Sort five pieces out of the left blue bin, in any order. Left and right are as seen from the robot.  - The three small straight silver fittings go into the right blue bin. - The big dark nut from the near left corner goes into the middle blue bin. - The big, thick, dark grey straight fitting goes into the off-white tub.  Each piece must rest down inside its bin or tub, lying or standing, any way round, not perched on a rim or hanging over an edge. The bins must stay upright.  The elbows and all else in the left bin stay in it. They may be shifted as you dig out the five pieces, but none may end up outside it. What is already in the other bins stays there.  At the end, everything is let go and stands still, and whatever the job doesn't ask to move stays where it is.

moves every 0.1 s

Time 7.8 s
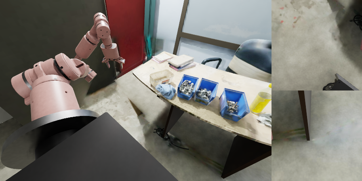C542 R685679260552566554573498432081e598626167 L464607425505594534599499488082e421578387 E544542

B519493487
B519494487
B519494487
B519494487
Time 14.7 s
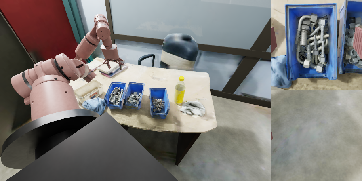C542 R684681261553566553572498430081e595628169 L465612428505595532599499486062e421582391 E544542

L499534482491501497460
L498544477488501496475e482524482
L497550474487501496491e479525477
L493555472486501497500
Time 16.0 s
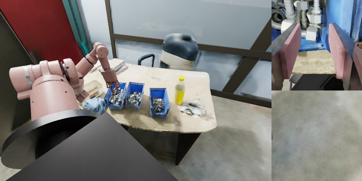C542 R684681261553566553572498430081e595628169 L464649410517599499597483485028e412602374 E544542

L504522499
L505530498
L506533498
L504527498
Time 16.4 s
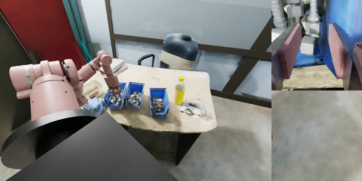C542 R684681261553566553572498430081e595628169 L467661410517599499597483485028e412606370 E544542

L502520498
L501510499
L500503499
hold
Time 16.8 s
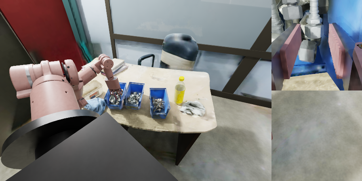C542 R684681261553566553572498430081e595628169 L467665409517599499597483485028e412607368 E544542

hold
L500503500499501499500
L501506500
L501506500
L501506500
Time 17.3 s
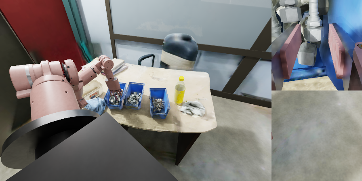C542 R684681261553566553572498430081e595628169 L468667410518598498597482485028e412608368 E544542

L500506499
L501505499
L501504500
L500504500
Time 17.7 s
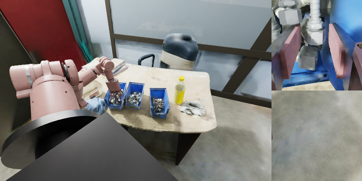C542 R684681261553566553572498430081e595628169 L468669410517598498597482485028e412608367 E544542

L500503500
L501502499
hold
hold
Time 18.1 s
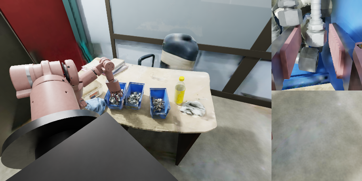C542 R684681261553566553572498430081e595628169 L468670410517598498597483485028e412608367 E544542

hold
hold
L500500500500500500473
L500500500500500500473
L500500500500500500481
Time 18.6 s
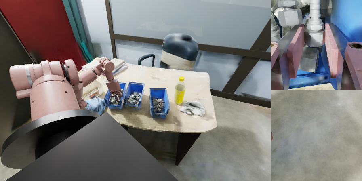C542 R684681261553566553572498430081e595628169 L468670410517598498597483485021e412608367 E544542

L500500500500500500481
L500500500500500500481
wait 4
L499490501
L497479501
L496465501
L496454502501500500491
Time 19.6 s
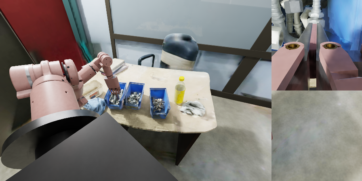C542 R684681261553566553572498430081e595628169 L466659409517598497597482485000e412606370 E544542

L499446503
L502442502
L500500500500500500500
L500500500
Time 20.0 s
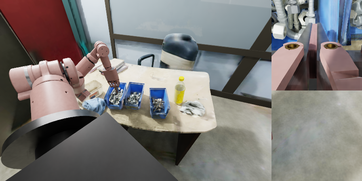C542 R684681261553566553572498430081e595628169 L466647409517598497597483485000e414601376 E544542

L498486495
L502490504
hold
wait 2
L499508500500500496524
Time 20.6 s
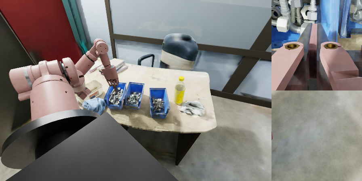C542 R684681261553566553572498430081e595628169 L466644409518598497597482484002e413601376 E544542

L499517500499500492524
L496528500498500488519
L495535500498500484500
L498534500498499486500
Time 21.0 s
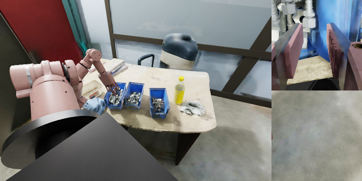C542 R684681261553566553572498431081e595628169 L465656410537593495591463484023e408608365 E544542

L501530500498499490500
L503523498499499495500
L505515498
L503508498
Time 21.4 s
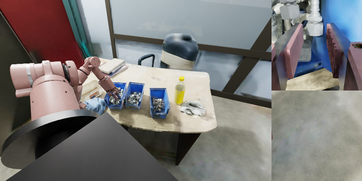C542 R684681261553566553572498430081e595628169 L467665409544590494589456485023e408612358 E544542

hold
hold
hold
L501503501
L501506500
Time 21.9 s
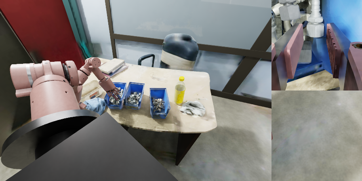C542 R684681261553566553572498430081e595628169 L467666409544590494589456485023e408612358 E544542

L502506499
L503506499
L503505500
L502504500
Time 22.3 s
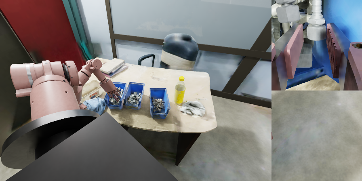C542 R684681261553566553572498430081e595628169 L468668409543590494589456485023e409613357 E544542

L501503500
L501503499
L501503499
L501502500
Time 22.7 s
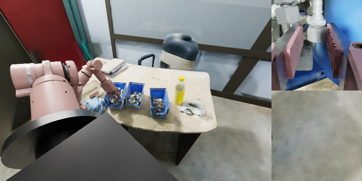C542 R684681261553566553572498430081e595628169 L468669409543590494589456485023e409613357 E544542

hold
hold
hold
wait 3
L500500500499501501477
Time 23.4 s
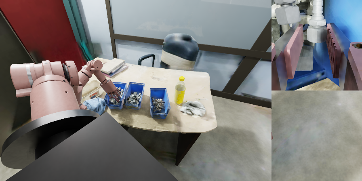C542 R684681261553566553572498430081e595628169 L469669409543590494589456485021e409613357 E544542

L500500500499501501477
L500500500500500500482
L500500500500500500482
L500499501500500500482
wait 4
L498490500
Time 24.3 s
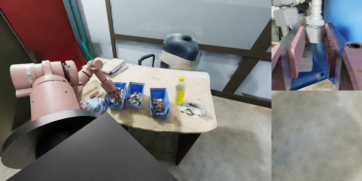C542 R684681261553566553572498430081e595628169 L469669409543590493589457485019e409612358 E544542

L496479500
L493465502
L492454502
L495446503
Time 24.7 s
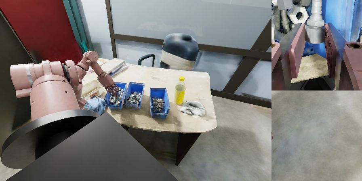C542 R684681261553566553572498430081e595628169 L466653408543590492589457486019e408608364 E544542

L499440502
L524460497502499505490
L549481493503499511490
L559493489502501512490
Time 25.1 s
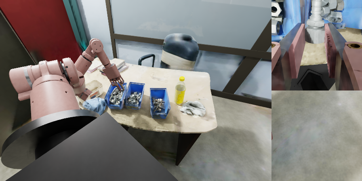C542 R684681261553566553572498430081e595628169 L479639406533594495593466488019e417601376 E544542

L561500490502500511490
L560502488502500510490
L561503487502501510490
L562501488502500510490
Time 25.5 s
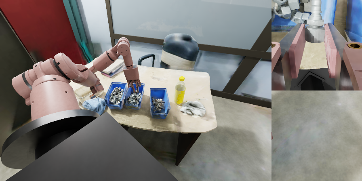C542 R684681261553566553572498430081e595628169 L504640401517599498598483489019e440593386 E544542

L562501488501500511490
L563500488501500511490
L560501487502499511490
L554499490502499508490
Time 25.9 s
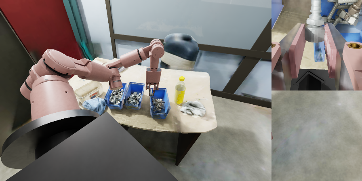C542 R684681261553566553572498430081e595628168 L530641396500600500600500490019e471583385 E544542

L546500491501500507490
L531500493500500506490
L520498494501500503490
L510499497
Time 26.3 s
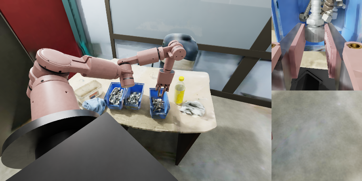C542 R684681261553566553572498430081e595628169 L541641393493600501599507491019e486574378 E544542

L503499499
hold
hold
L500510501
L499521501499499500490
